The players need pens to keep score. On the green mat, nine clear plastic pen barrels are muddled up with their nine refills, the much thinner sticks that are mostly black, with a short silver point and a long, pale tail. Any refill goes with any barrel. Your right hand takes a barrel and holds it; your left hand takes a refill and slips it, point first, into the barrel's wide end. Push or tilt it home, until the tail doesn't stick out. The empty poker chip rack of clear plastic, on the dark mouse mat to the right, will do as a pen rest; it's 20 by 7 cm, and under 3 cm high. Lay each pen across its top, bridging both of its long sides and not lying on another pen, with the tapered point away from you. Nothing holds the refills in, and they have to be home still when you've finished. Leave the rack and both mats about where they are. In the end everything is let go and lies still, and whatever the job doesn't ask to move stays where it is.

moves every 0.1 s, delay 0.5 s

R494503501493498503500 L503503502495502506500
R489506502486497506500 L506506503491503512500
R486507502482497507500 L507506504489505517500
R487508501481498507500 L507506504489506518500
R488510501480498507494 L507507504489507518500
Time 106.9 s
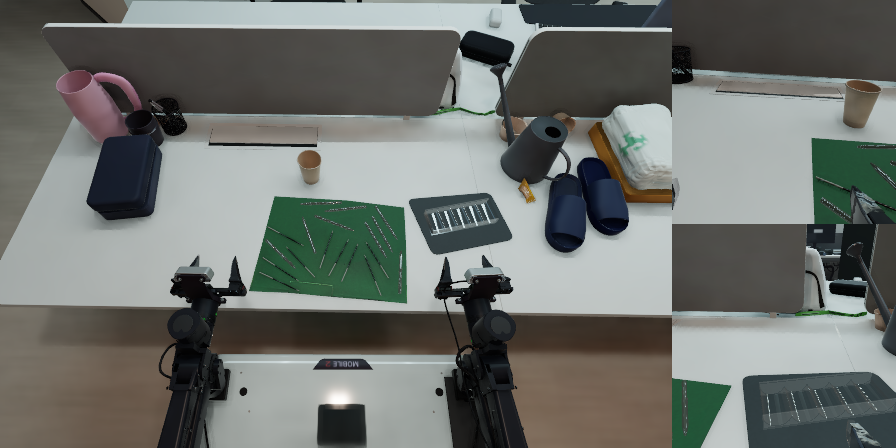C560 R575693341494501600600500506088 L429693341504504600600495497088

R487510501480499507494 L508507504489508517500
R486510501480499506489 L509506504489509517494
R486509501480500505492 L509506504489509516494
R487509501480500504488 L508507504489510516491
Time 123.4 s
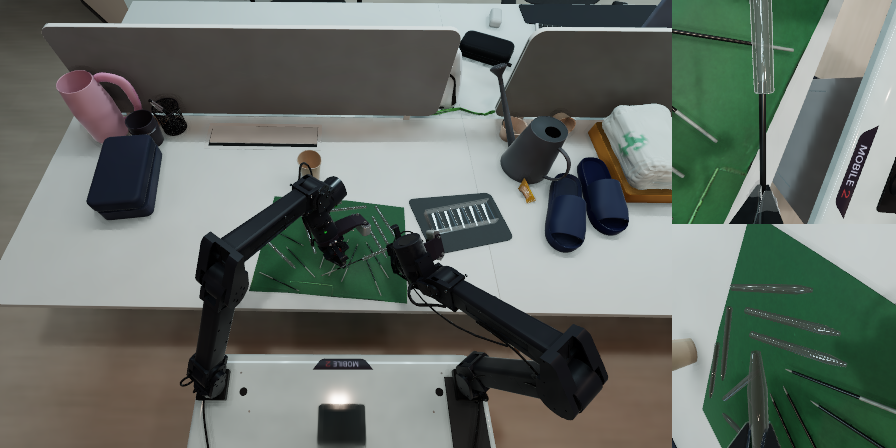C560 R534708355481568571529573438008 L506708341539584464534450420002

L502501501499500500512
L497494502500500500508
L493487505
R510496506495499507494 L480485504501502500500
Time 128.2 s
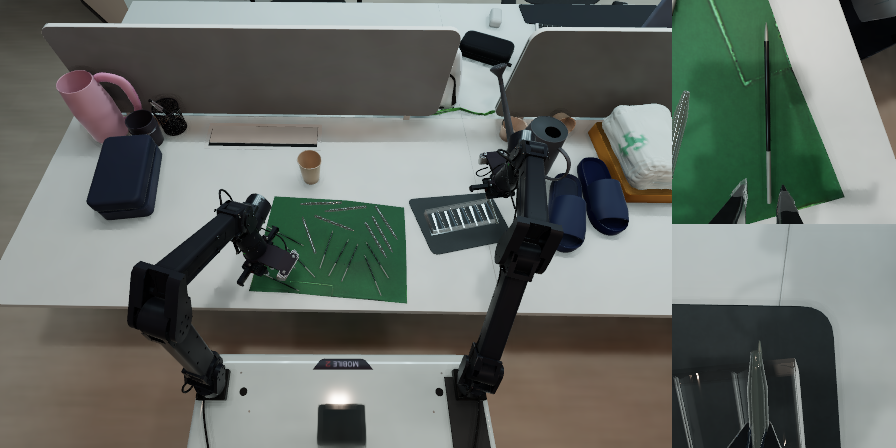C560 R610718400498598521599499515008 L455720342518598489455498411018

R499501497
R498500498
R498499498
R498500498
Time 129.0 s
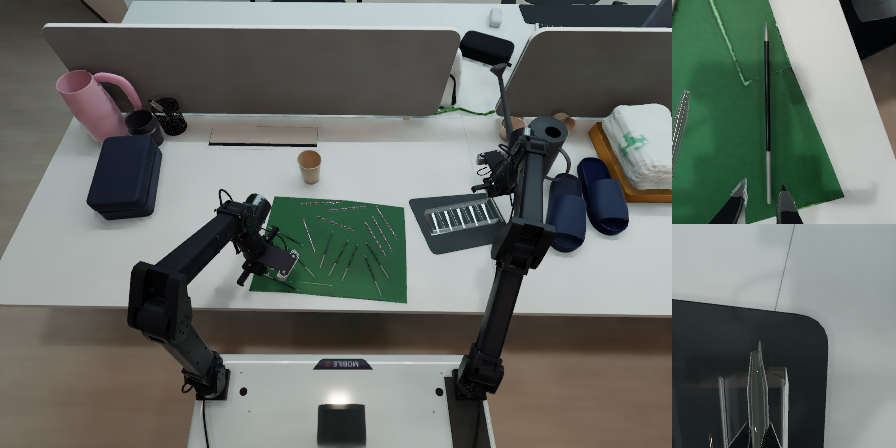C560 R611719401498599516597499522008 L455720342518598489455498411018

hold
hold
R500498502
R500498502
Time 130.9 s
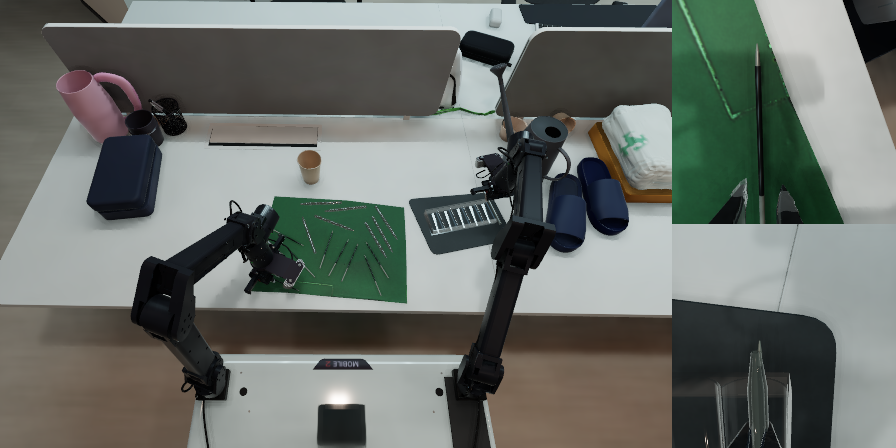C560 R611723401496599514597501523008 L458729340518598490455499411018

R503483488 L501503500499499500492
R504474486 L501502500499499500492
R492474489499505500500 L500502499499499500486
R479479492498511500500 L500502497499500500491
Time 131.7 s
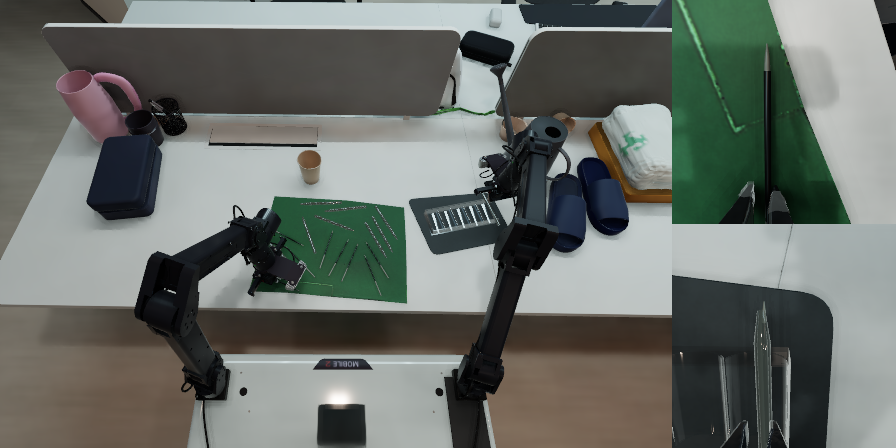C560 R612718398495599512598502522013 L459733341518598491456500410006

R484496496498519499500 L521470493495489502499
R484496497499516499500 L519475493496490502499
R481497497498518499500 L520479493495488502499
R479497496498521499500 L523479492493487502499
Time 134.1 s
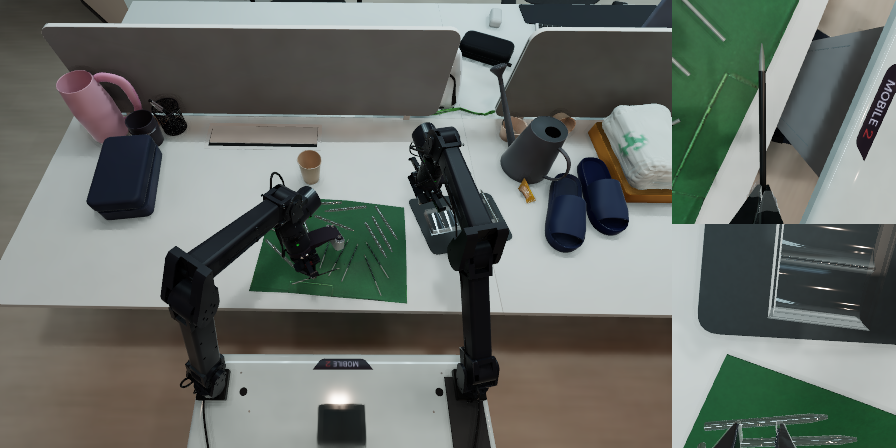C560 R555709391501600505530505405019 L486707334530590468536458416002

R488505497498524501500 L502497501
R489505497499524501500 L501497501
R493505498499524501500 L501498501
R494504499499525501500
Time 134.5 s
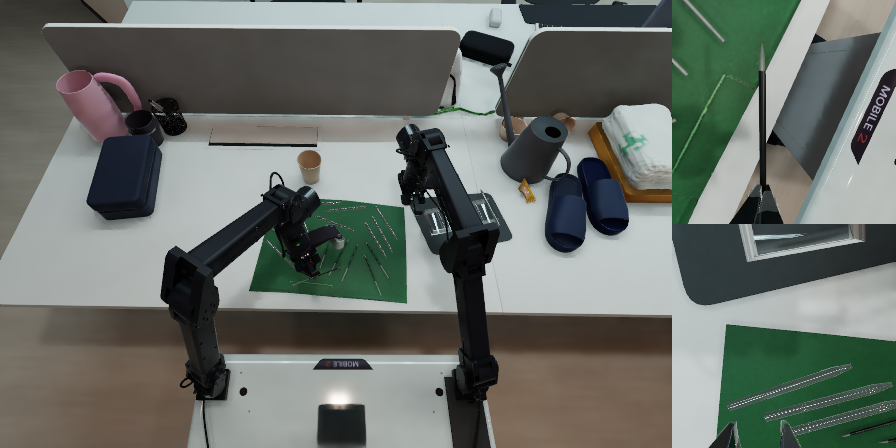C560 R547709390499600505505506400024 L486707334530590467538457418002

R495501499499525501500
R496501499499524501500
R496502499499524501500
R496503499499524501500
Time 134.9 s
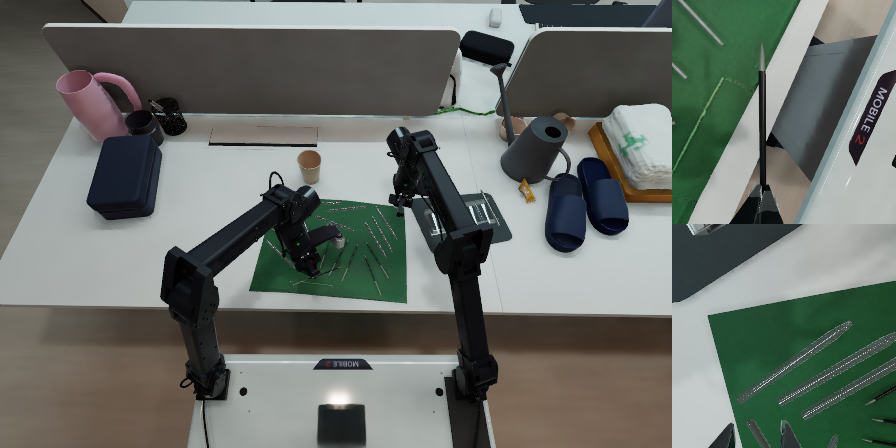C560 R541710389498600505473504404024 L487707334532589467537457418002

R495504498499524500500
R495504498499524500500
R496503498499524500500
R498504499499523499500
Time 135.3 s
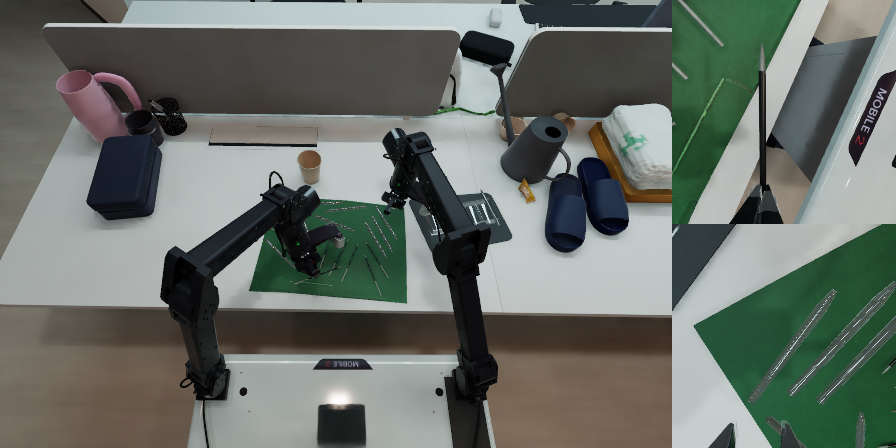C560 R539710389497600505446502416024 L487706334532589467537457418002

R500504499499520498500
R501504499499517498500
R502504500499511498500
R503504500499506498500
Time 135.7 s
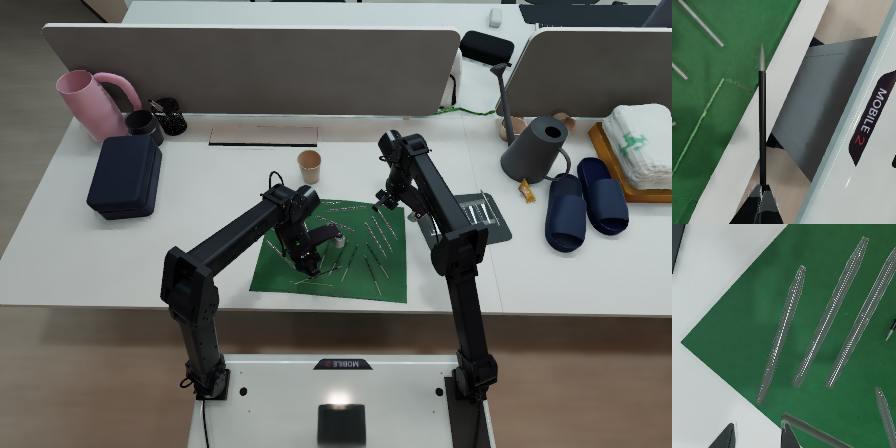C560 R537712388497600505425501434024 L487706334532589467537457418002

R503504499499502498500
R503504499
R503504499
R503503499
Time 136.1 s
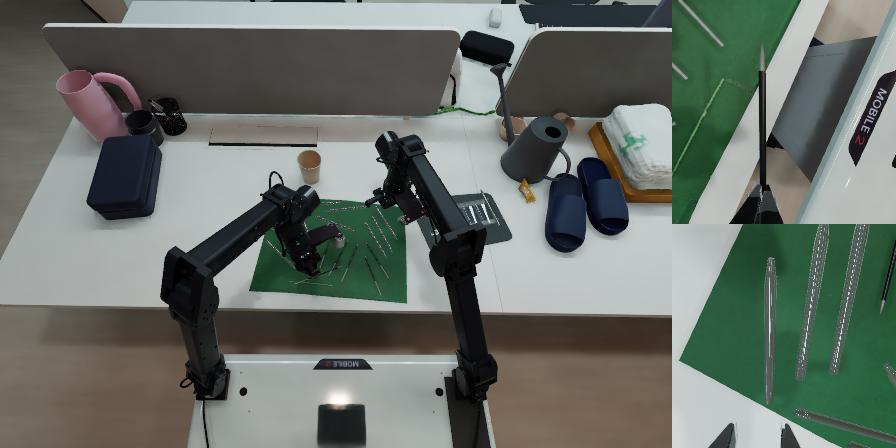C560 R536712388497600505412500452024 L487706334532589467537457418002

R502503499
R501503499
R501502499
hold
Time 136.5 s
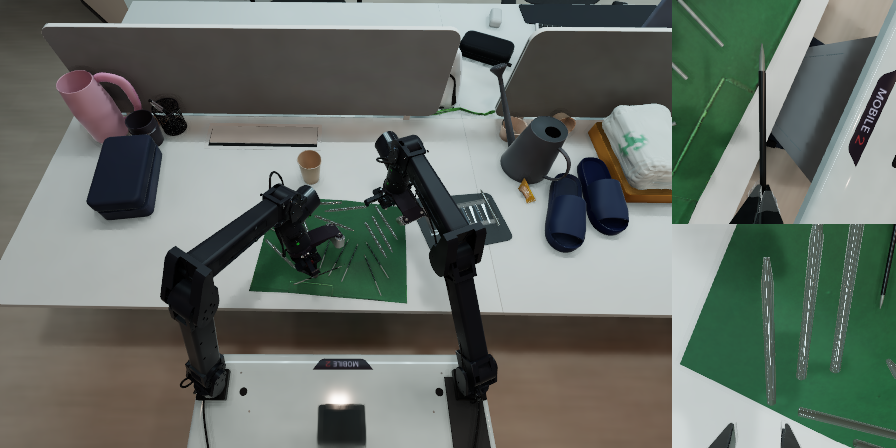C560 R536712388497600505411500455024 L487706334532589467537457418002

hold
hold
hold
R501512494497500499500
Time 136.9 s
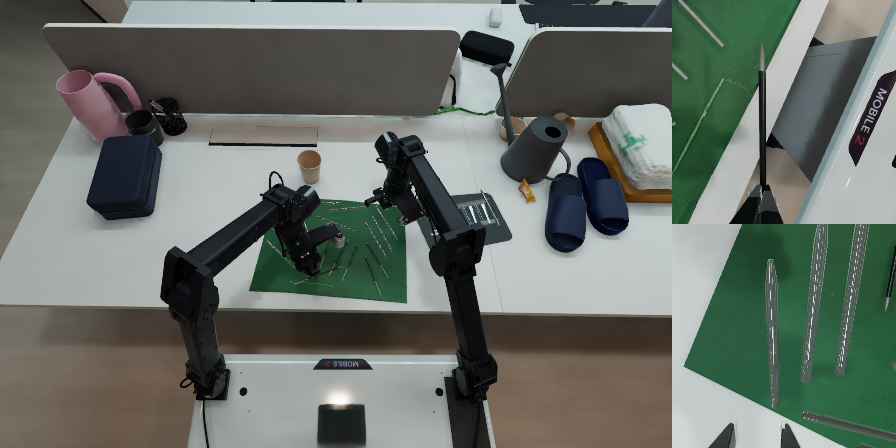C560 R536712388499600505411501455024 L487706334532589467537457418002

R503523488494500497500
R503529487493500497500
R502527490495500498500
R501525494495500498500
R500522497494500498500
R500519498496500499500
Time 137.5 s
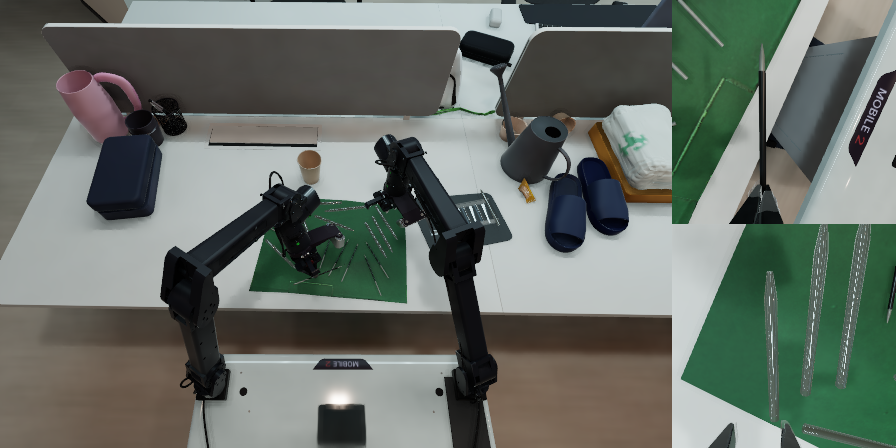C560 R537716386501600501411501455024 L487706334532589467537457418002

R500517497497500499500
R499511499
R499509501
R500506500
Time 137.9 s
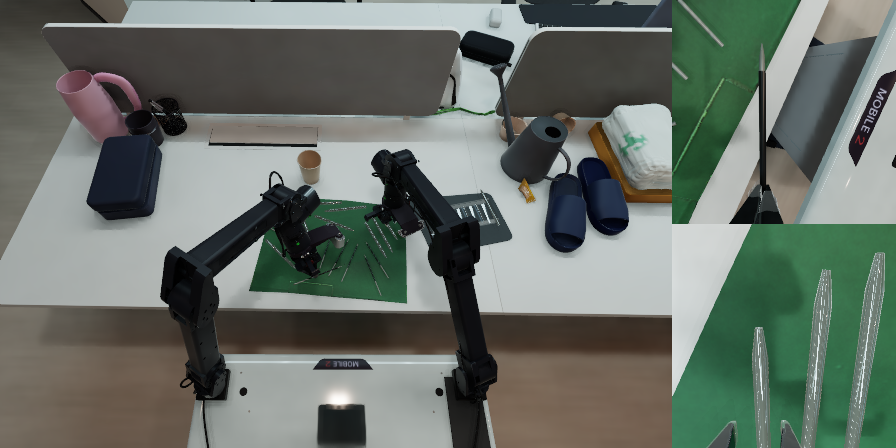C560 R538727382504600492411500455024 L487706334532589467537457418002

R500504501
R500503500500500500489
R500503500500501500489
R499503500499501501481
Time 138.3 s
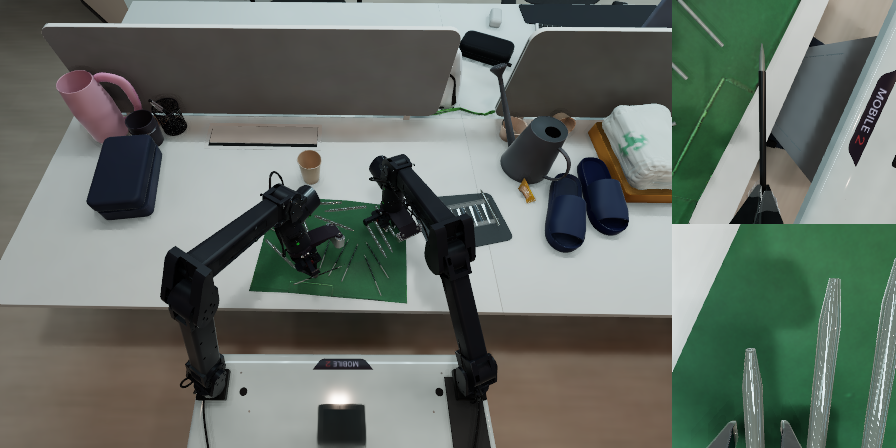C560 R538732381506599489411500455024 L487706334532589467537457418002

R499502499499500501486
R499488496500497499494
R498474492501494498494
R499471491501494497494
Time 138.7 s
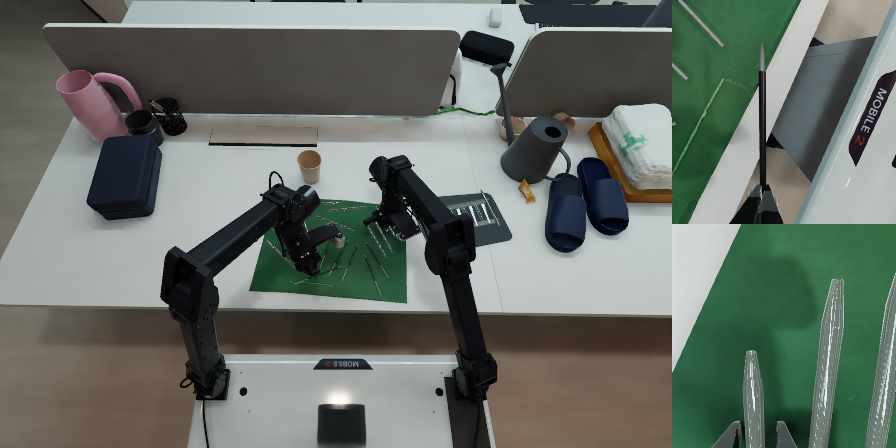C560 R538733381506599489411501455017 L487706334532589467537457418002

R498468487504490495494
R499469482506485493494
R498472479507482492494
R497475482509481492494
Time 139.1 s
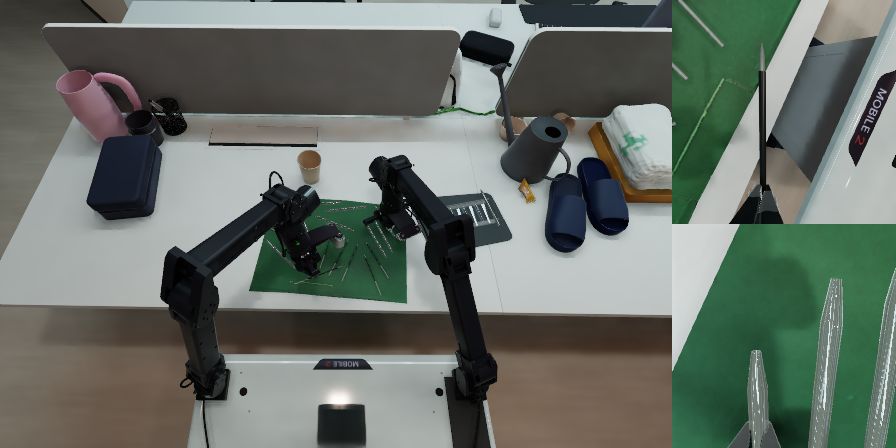C560 R538732381507599489411501454007 L487706334532589467537457418002

R499480484509481492494
R499482485510481492494
R499484486510481493494
R499485487511481493494
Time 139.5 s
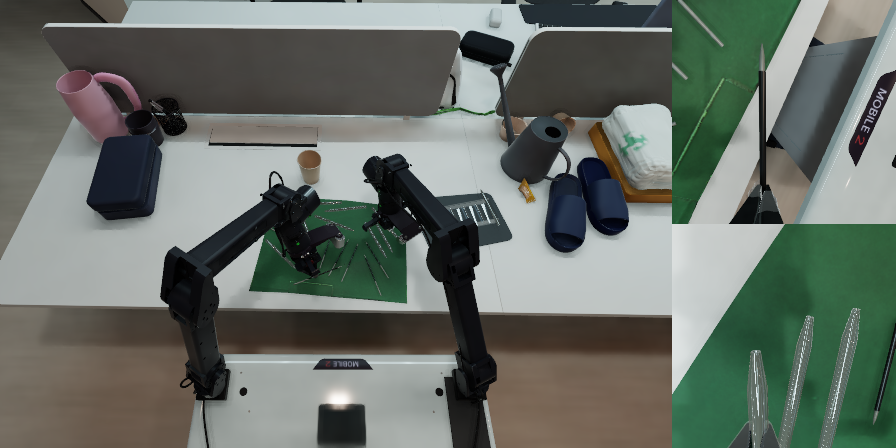C560 R537722375514599494419508442008 L487706334532589467537457418002

R499487489511482494494
R498487492512482495494
R499489494512481495494
R499490495512481495494
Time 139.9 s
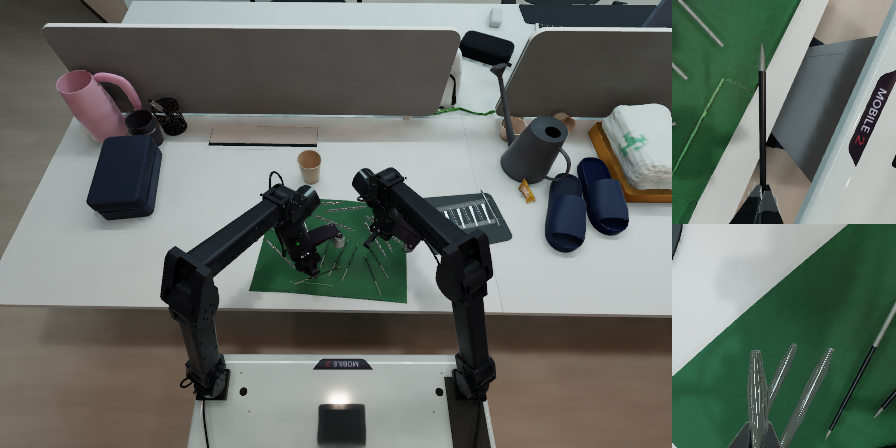C560 R536716367523597508436521426008 L487706334532589467537457418002

R499491497513481496494
R499491499513481497494
R498491501513481497494 L508500501
R498491502514482498494 L516500503
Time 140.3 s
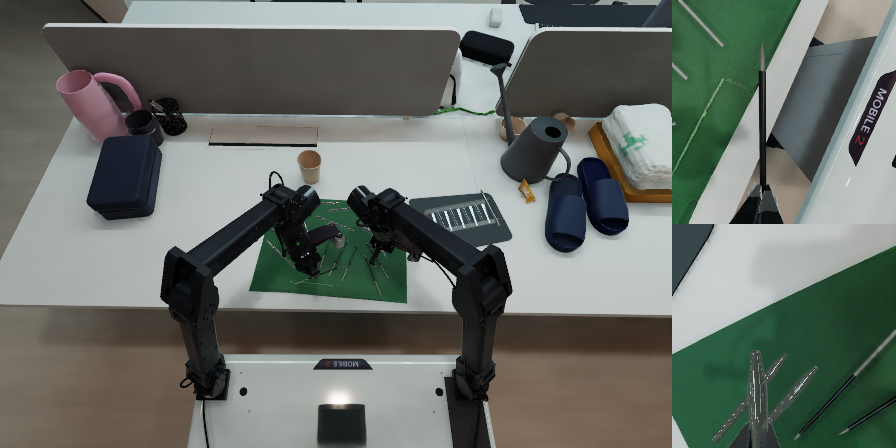C560 R535713361526594524456534417008 L487706334532589467537457418002

R498492503510488498494 L513502502
R498491504510488499494 L510504501
R499492502511485499494 L510503502
R499492500513482500494 L511503503
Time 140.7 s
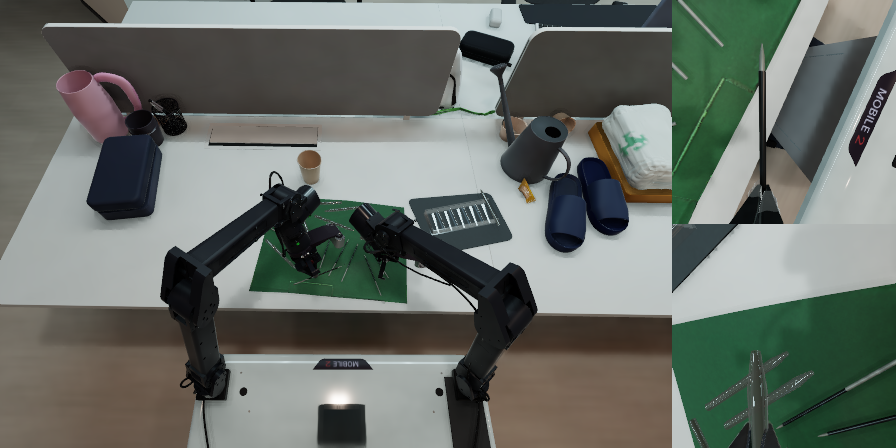C560 R535712358521589541477546414008 L487706334532589468537457418002

R497491502514482501494 L510503502
R495491501514481502494 L508503502
R494491501514481503494 L507503502
R495490502513482503494 L507503501
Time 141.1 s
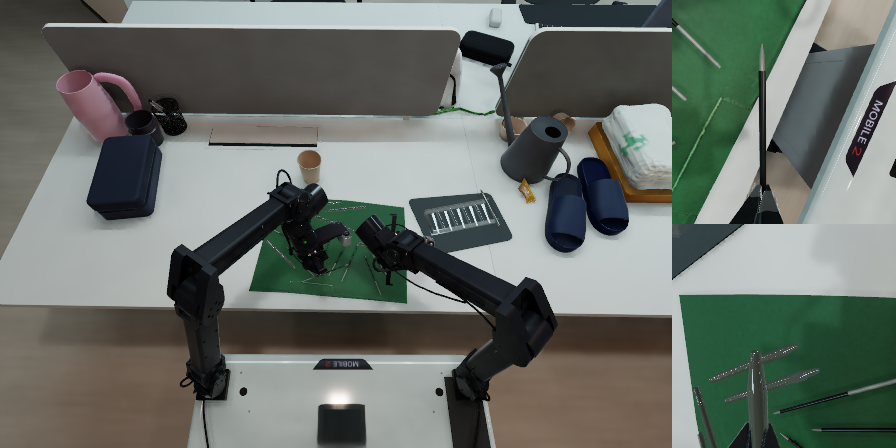C560 R535712357514583553493555417008 L491706335532589468537457417002

R495490502513482504494 L507503501
R495490502511484504494 L507503502
R494490502510486504494 L508503502
R494491503507492503494 L505503501
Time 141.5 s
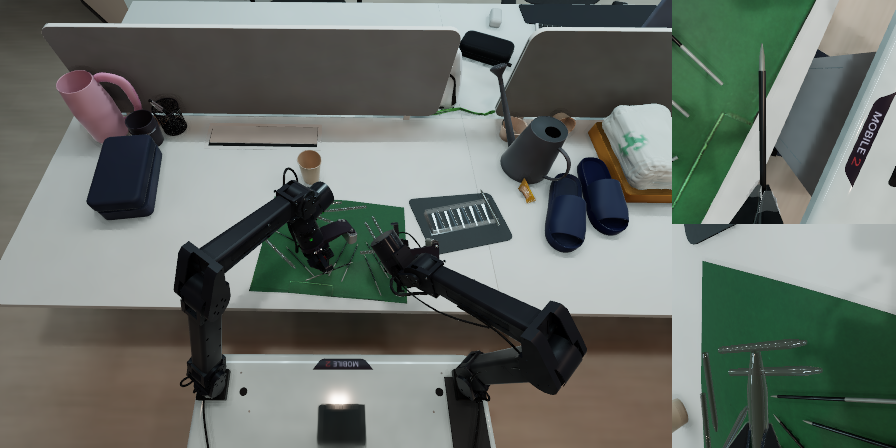C560 R535712355502576565508564424008 L494706336532589469537457418002

R496492503505496502494 L502503499
R497492504503499501494 L501503499
R498493503 L501503499
R498493504 L501503499
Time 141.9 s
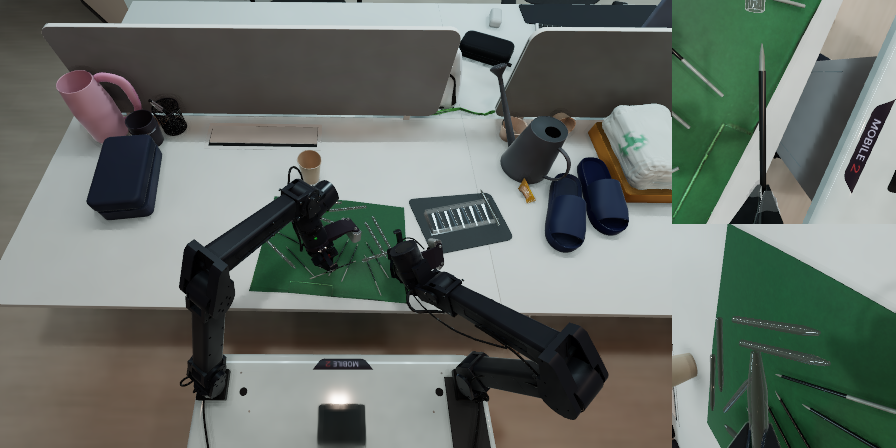C560 R535711354483567572521574436008 L497706338532589469537457418002

R498493504 L501503499
R498494503 L500503500
R499496502 L500502500
R499497501
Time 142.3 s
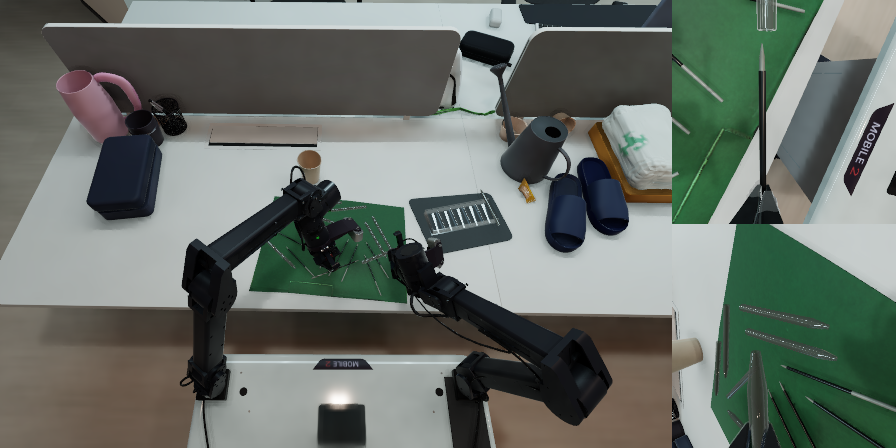C560 R534711353478565573523576440008 L498706338532589468537457418002

R500498501
hold
hold
hold
hold
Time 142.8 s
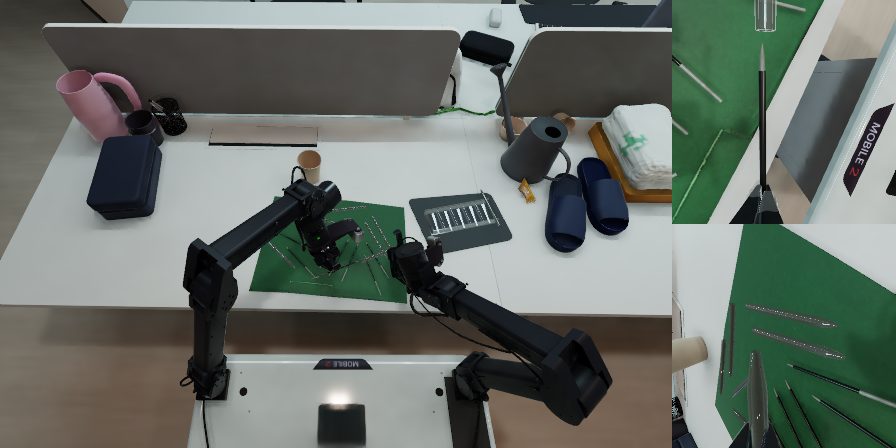C560 R534710354478564574523577441008 L498707338532589468538457418002

L502500500
L505500500
L506500501
L506499502
L505499502
L504499502
L504498501
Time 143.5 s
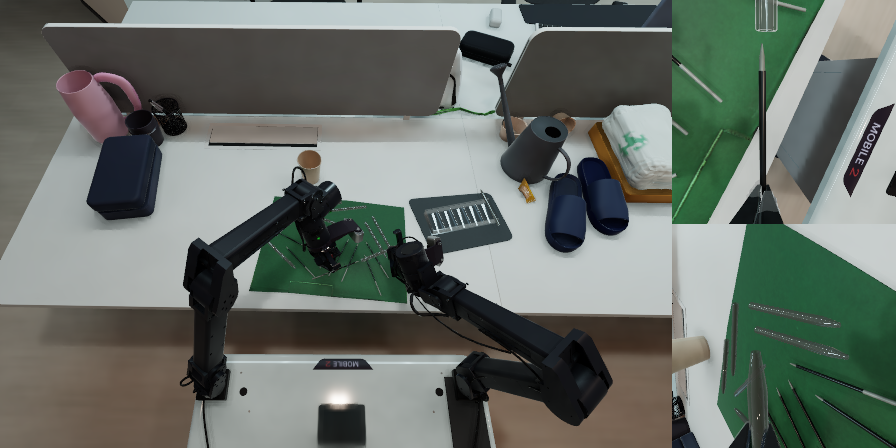C560 R534709354477563574523577441008 L498707337532589468538457418002

L503498501
L505499501
L506499502
L505499502
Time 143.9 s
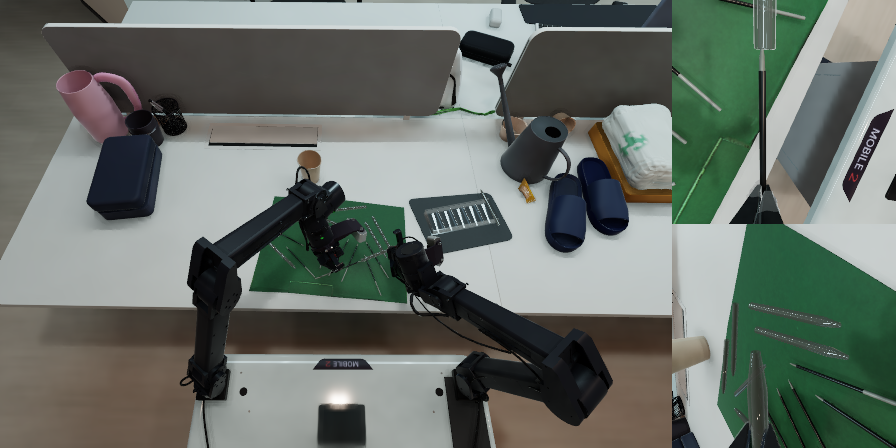C560 R534709354477563574523577441008 L500707338532589468538457418002

R497500499 L503498501
R496500499 L502498501
R497500498 L502499501
R497500499 L502499501
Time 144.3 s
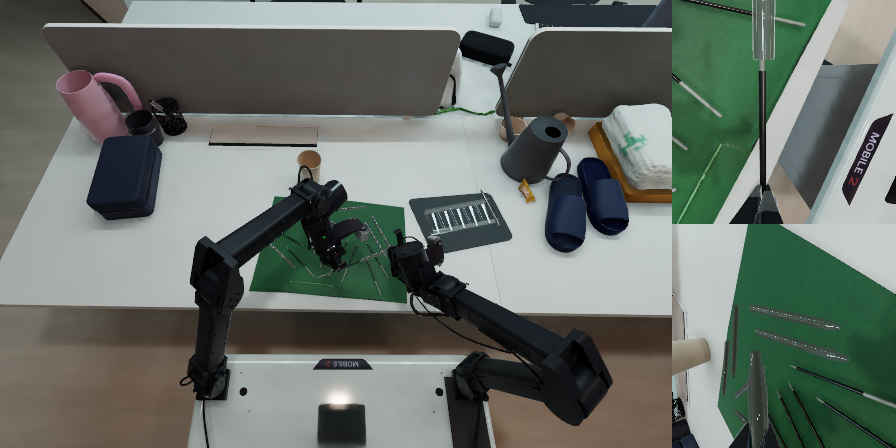C560 R534709354478563574523578441008 L501707339532589468538457418002

R497500499 L502498501
R497500499 L502499501
R498500499 L502499501
R498500499 L502499501
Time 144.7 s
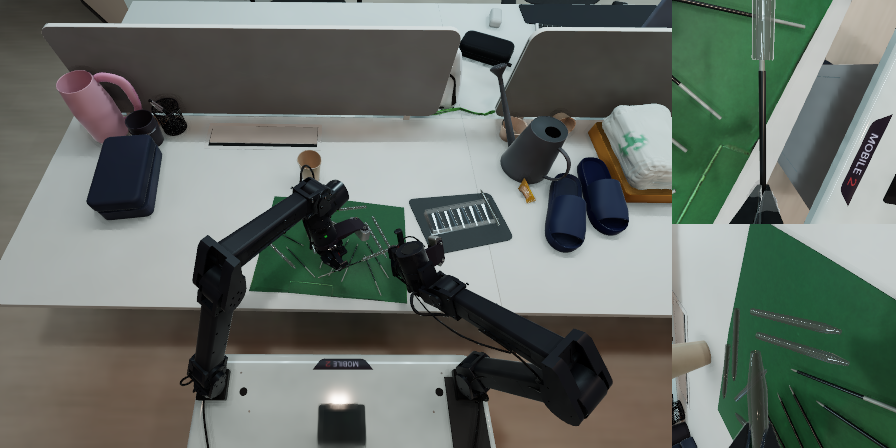C560 R535709355479563575523578441008 L502708339531589467538457419002

R498501499 L502499501
R498500499 L502499501
R498500499 L502499501
R498500499 L502499501
R498500499 L502499501
R498500499 L502499501
R498500499 L502499501
R498501499 L502500500
R498501499
L502500501
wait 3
L498500499
L495499498
L491499496
L488498495
R502499502 L484498495
R504500502 L482498494
R507500502501503498494 L484498494
R509501503501504497494 L485499494499499503499
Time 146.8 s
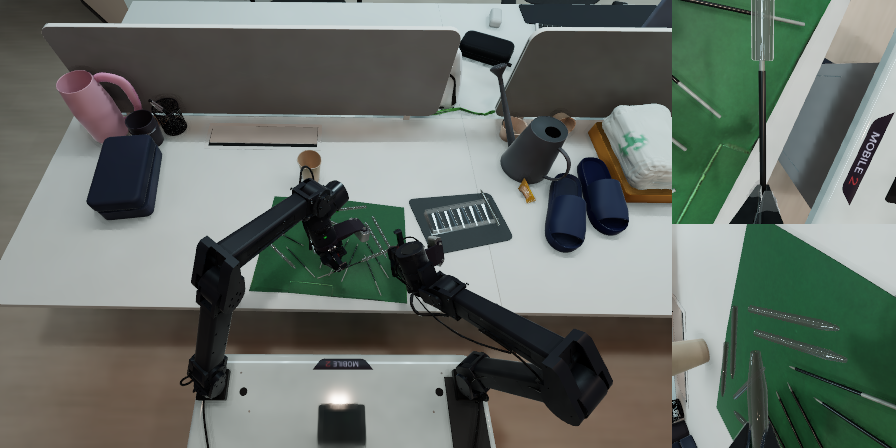C560 R534709354478563574523577441008 L501708338531589467538457418002

R509501503501504497494 L483500493498499504499
R509501503501504497494 L487500495497500505499
R506501502500502498494 L492501497497500505499
R504501501 L492502496497500506499
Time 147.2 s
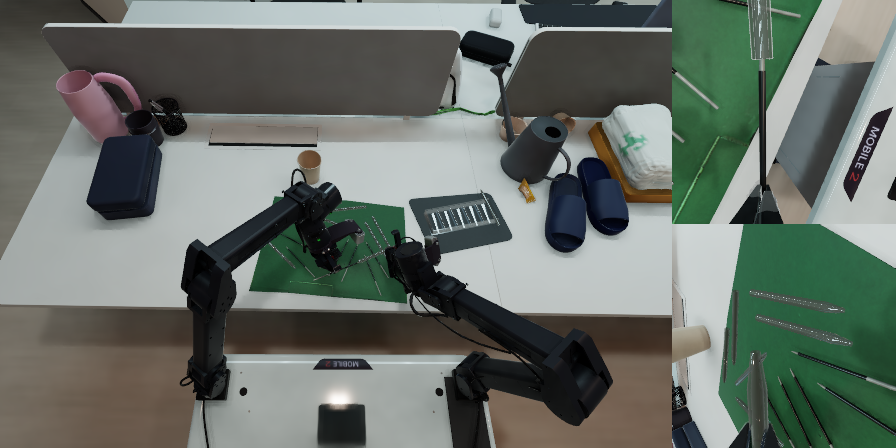C560 R532709354474563573523578441008 L499707337534589469536457417002

L492504496497499506499
L494504496497499506499
L494504497497499507499
L492504497497499507499
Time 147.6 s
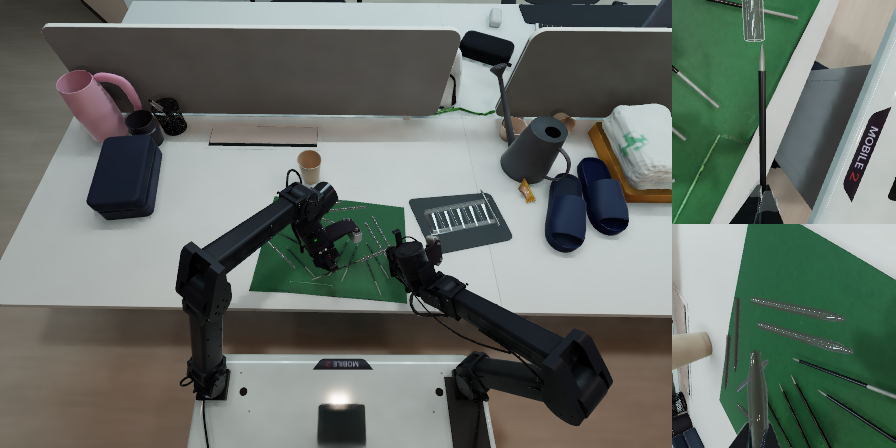C560 R533709354476563574522578441008 L498706337537588470535457417002

L489504495496499507499
L486504494496499507499
L486504494497499507499
L487504495497499506499
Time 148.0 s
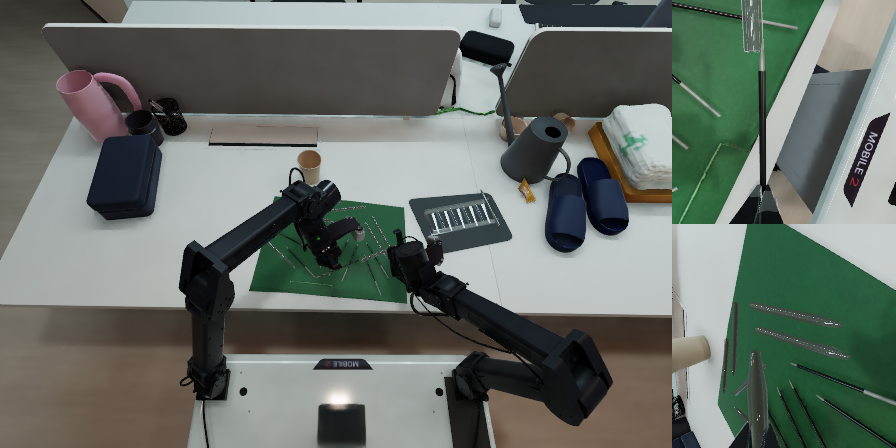C560 R534709354477563574523577441008 L500705338537588471535457416002

L487504495497499506499
L489503496498499505499
L493502498499500504499
L496501499
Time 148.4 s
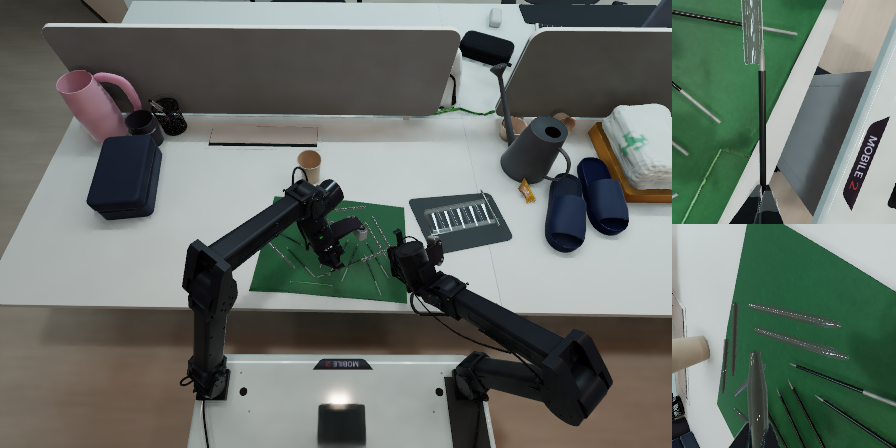C560 R534709354477563574523577441008 L501706339537588470535457417002

L498500500
hold
hold
L501501502
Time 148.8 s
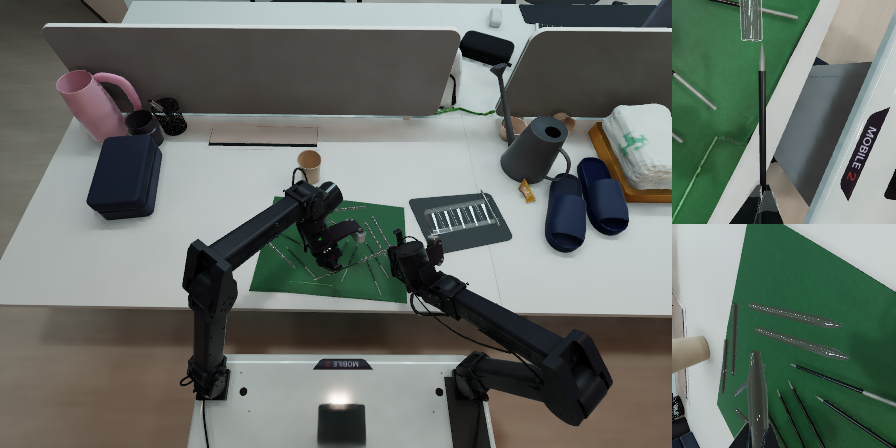C560 R534709354477563574523577441008 L499706337533589468537457418002

L503501504
L505501504
L505502503
L504501502
L504501501
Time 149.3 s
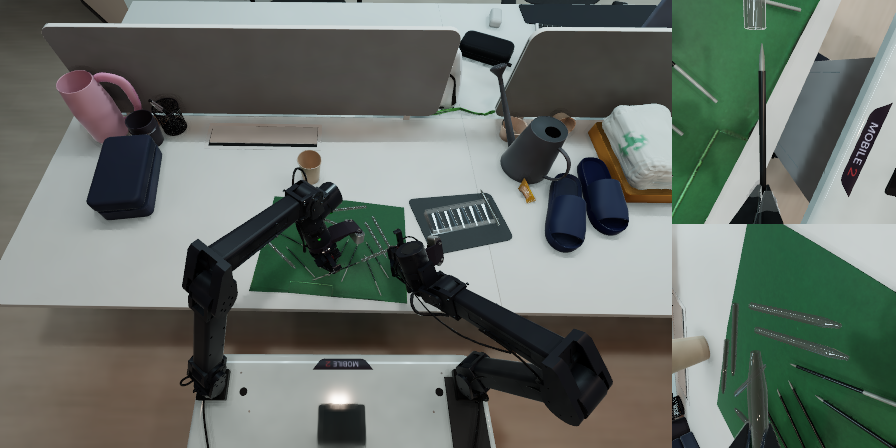C560 R534709354477563574523577441008 L498707337532589468537457418002

L503501501
L503501501
L505501501
L507501502
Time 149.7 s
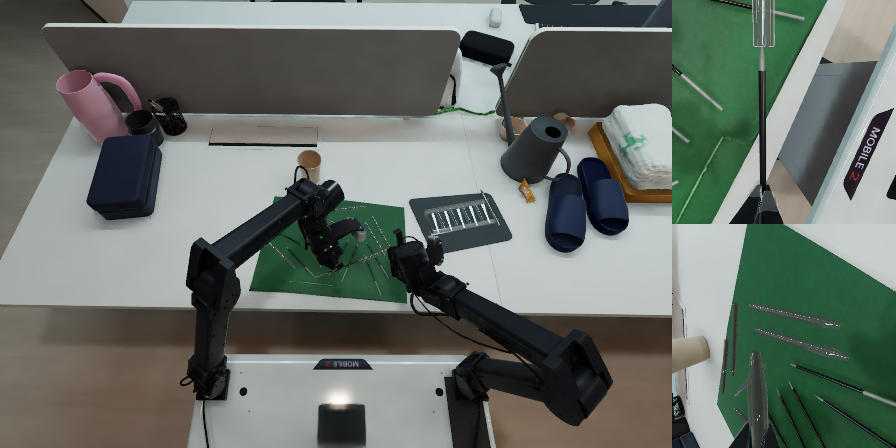C560 R534709354477563574523577441008 L500707338532589468537457418002

L506502501
L504501500
R497499500 L504501500
R498499500 L504501500
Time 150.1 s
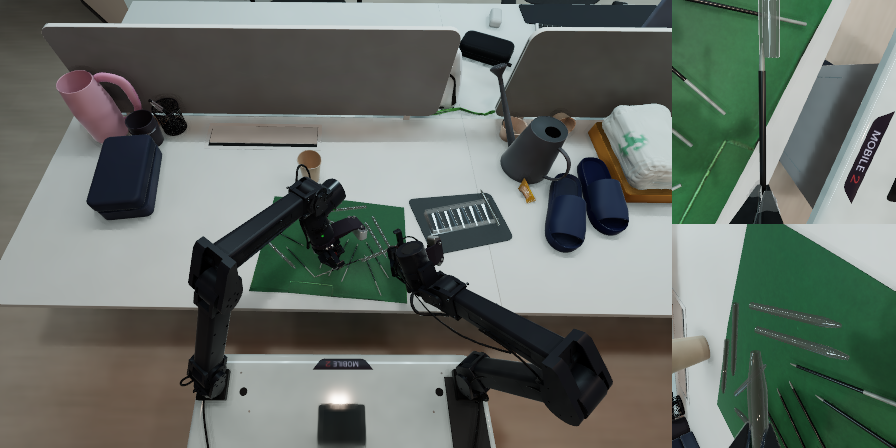C560 R534709354477563574523577441008 L500707339532589468538457418002

R498499500 L504500500
R498499500 L504501500
R498499500 L504500500
R498499500 L503500500
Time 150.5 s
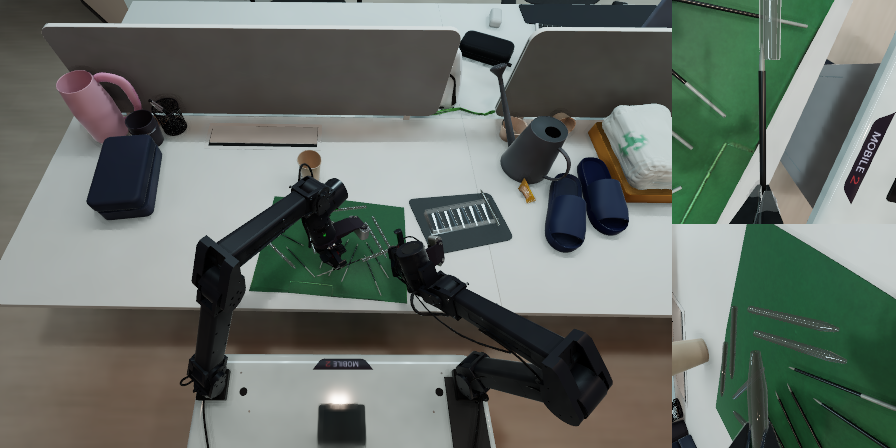C560 R535709354478564574523577441008 L501707339531589468538457418002

R498499500 L503500501
R498499499 L503500501
R498499499 L503500501
R498499499 L502499500
R498499499 L502499500
R498500499 L502499500
R498500499 L502499501
R498500499 L502499500
R498500500 L502499500
R498500500
R498500500
R498500500 L499499499
R498500499 L495499498
R498500500 L491499496
L487498495
L483498494
R503500501 L482498493
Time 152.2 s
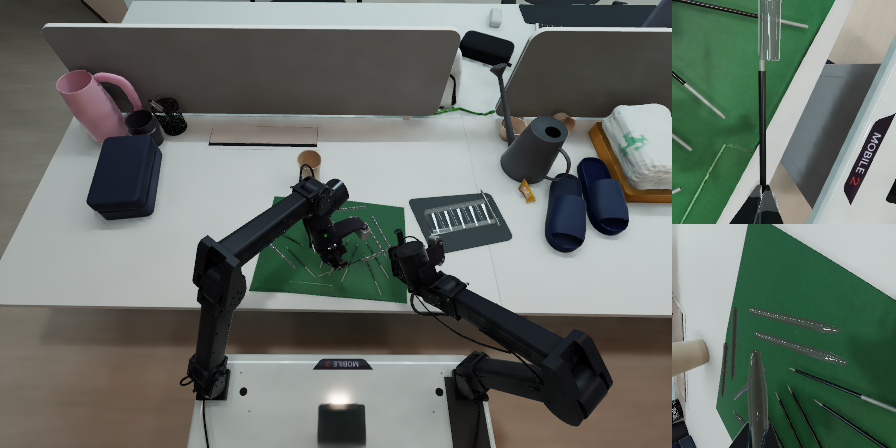C560 R535709354479563574523577441007 L501707339531590468538457418002

R506501501501503498494 L483499493
R509502502501504497494 L484499494499500504499
R509502502501504497494 L484500494499499504499
R507502501500503497494 L489500496499499505499
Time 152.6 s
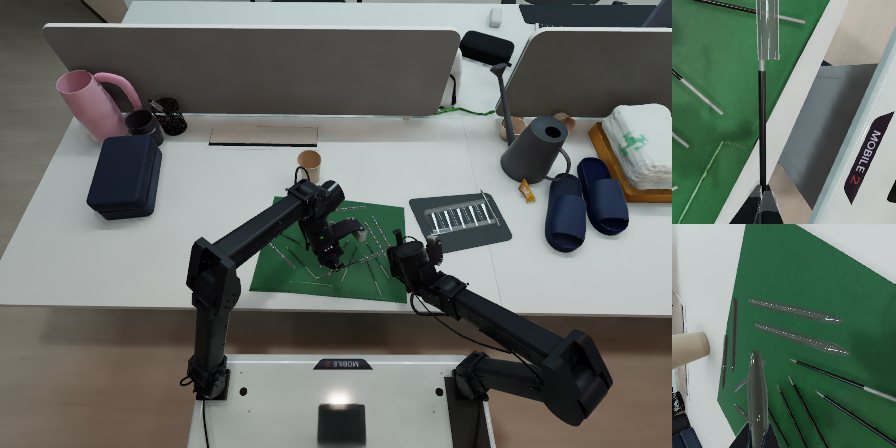C560 R533709354475563573523578441007 L500707338533589468537457418002

R504502500 L493501499498500505499
R503502500 L494501500498499505499
L493503498497499506499
L494502498498499506499
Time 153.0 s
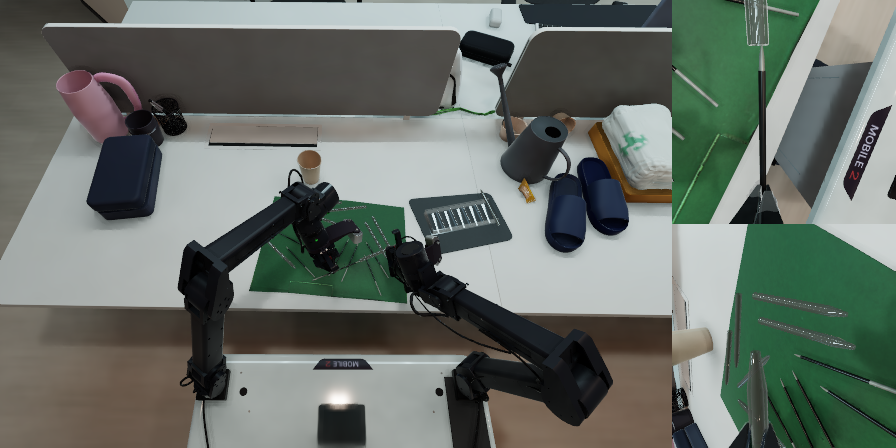C560 R532708354474562574522578442008 L498707337535588469535457417002

L495503498498500505499
L492503498498499506499
L490503498498499506499
L489502497498499506499
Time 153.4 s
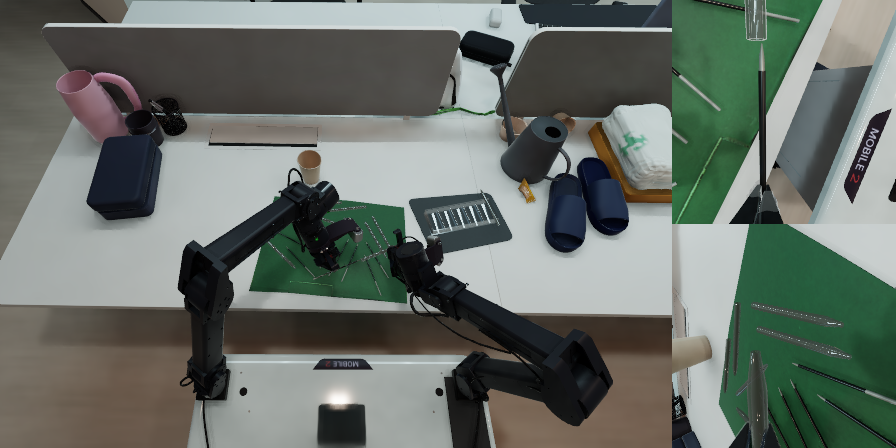C560 R534709354477563575523578441008 L499706338536588470535457417002

L489503496498500506499
L489503496498500506499
L489503497498499506499
L491502498499499505499
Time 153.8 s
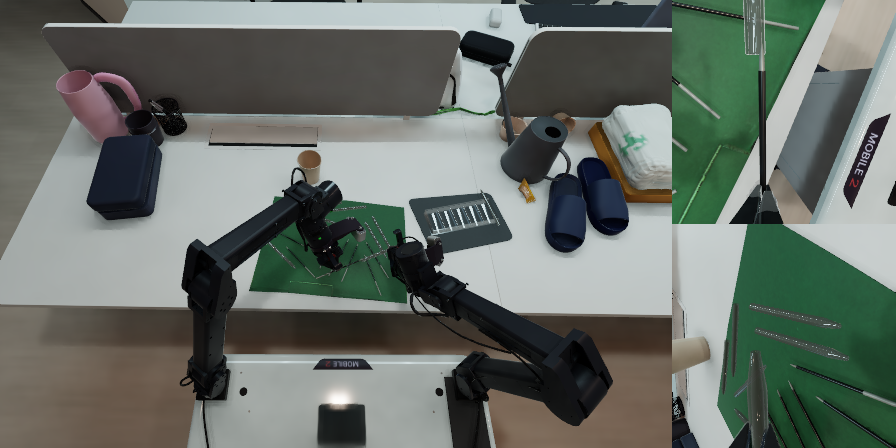C560 R534709354478563574523578441008 L500706338536588470535457417002

L494501500499500503499
L496501500
L498501500
hold
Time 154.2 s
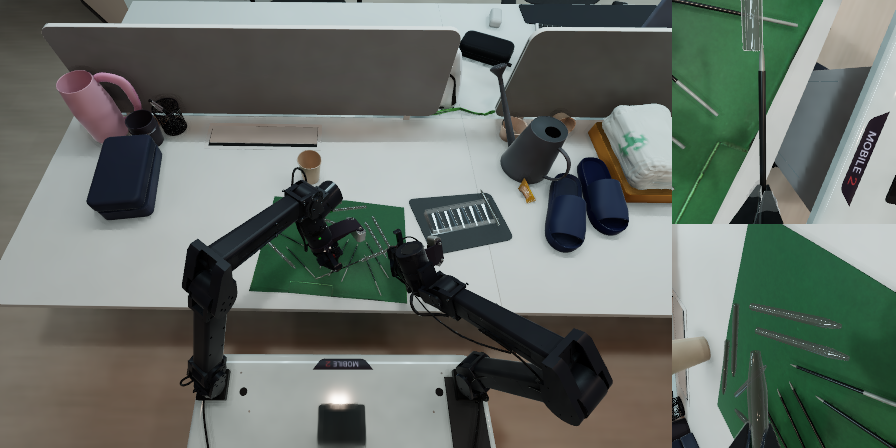C560 R534709354478563574523578441008 L500706338535588469536457417002

hold
L501501501
L503501502
L504501503
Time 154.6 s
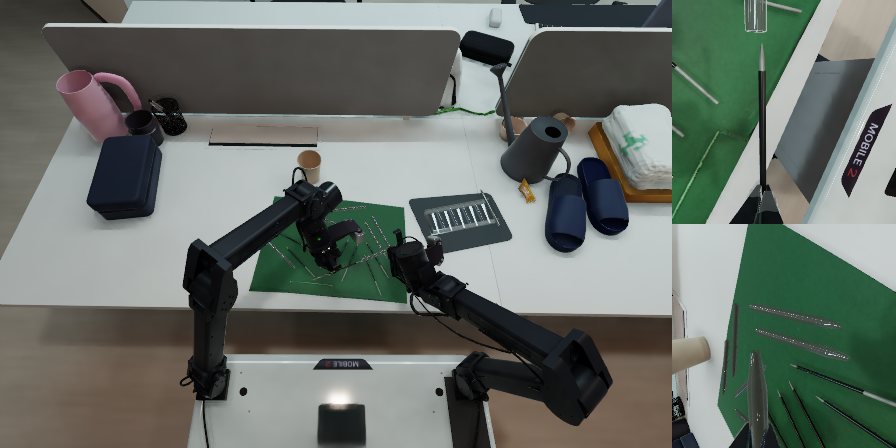C560 R534709354478563574523578441008 L498707337532589468537457418002

L505500503
L505500502
L504500501
L503499501
L503499501
L505500501
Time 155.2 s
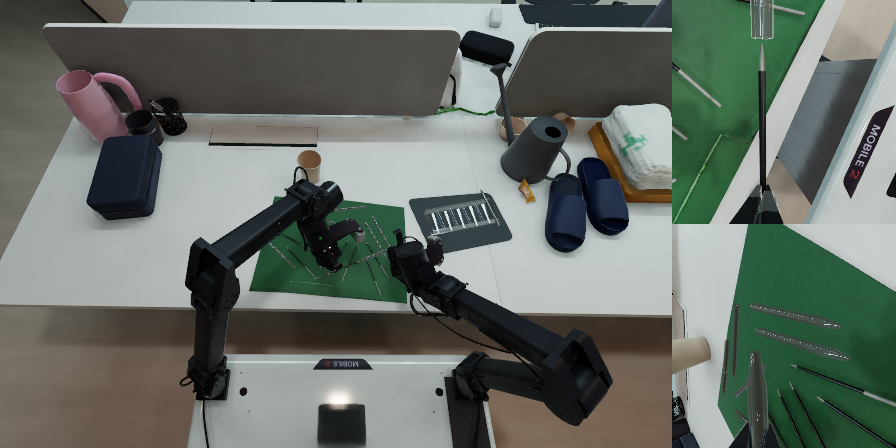C560 R534709354478563574523578441008 L499707338532589468537457418002

L507500502
L506500501
L504500500
R497500499 L503499500
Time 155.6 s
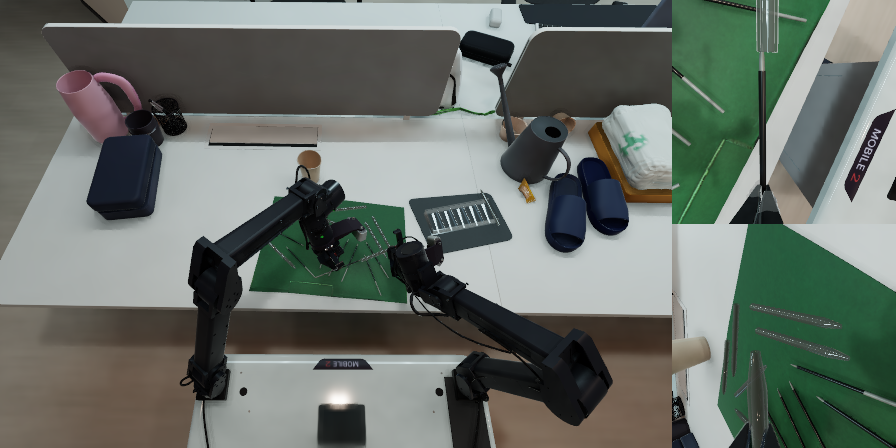C560 R534709354478563574523578441008 L500707339532589468537457418002

R498500499 L503499500
R498500499 L503499500
R498500499 L503499500
R498500499 L503499500
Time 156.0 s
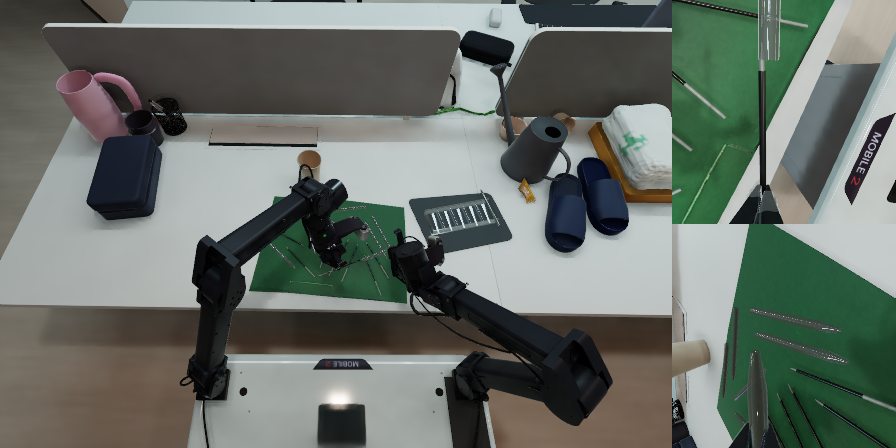C560 R535709355479563575523577441008 L501707339531589468538457418002

R498500499 L502499500
R498500499 L502499500
R498500499 L502499500
R498500499 L502499500
R498500500 L502500500
L502500500
